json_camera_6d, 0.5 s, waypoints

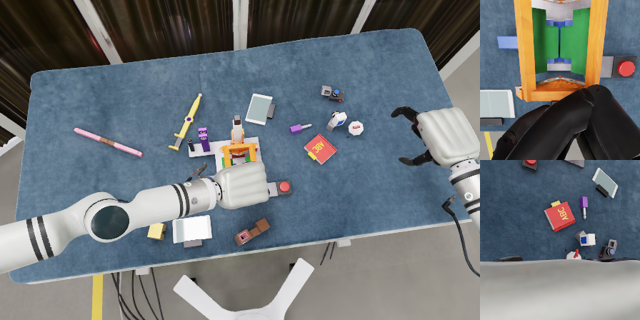R 335 -46 642, -51 7 86, -22 -98 -5, 85, tips -24 79 127, -34 149 136, -30 86 77, -42 86 60, -61 81 54. L 10 71 678, 0 35 94, 99 -12 5, 17, tips 9 95 108, 33 112 139, 31 83 84, 45 84 67, 61 81 58. Camera 760, 0 -36 -93
{"right": {"position": [0.335, -0.046, 0.642], "rotation": [-0.833, 0.210, -0.513, -0.216, -0.975, -0.049], "gripper": 0.085, "thumb": [-0.024, 0.079, 0.127], "index": [-0.034, 0.149, 0.136], "middle": [-0.030, 0.086, 0.077], "ring": [-0.042, 0.086, 0.060], "little": [-0.061, 0.081, 0.054]}, "left": {"position": [0.010, 0.071, 0.678], "rotation": [-0.126, -0.931, 0.342, 0.992, -0.116, 0.048], "gripper": 0.017, "thumb": [0.009, 0.095, 0.108], "index": [0.033, 0.112, 0.139], "middle": [0.031, 0.083, 0.084], "ring": [0.045, 0.084, 0.067], "little": [0.061, 0.081, 0.058]}}

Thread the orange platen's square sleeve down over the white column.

{"right": {"position": [0.335, -0.046, 0.642], "rotation": [-0.832, 0.209, -0.514, -0.216, -0.975, -0.047], "gripper": 0.091, "thumb": [-0.024, 0.080, 0.127], "index": [-0.034, 0.148, 0.136], "middle": [-0.030, 0.086, 0.077], "ring": [-0.042, 0.086, 0.060], "little": [-0.061, 0.081, 0.054]}, "left": {"position": [0.011, 0.075, 0.689], "rotation": [-0.123, -0.933, 0.337, 0.992, -0.114, 0.045], "gripper": 0.000, "thumb": [0.009, 0.095, 0.108], "index": [0.032, 0.112, 0.139], "middle": [0.031, 0.083, 0.084], "ring": [0.045, 0.084, 0.067], "little": [0.061, 0.081, 0.058]}}
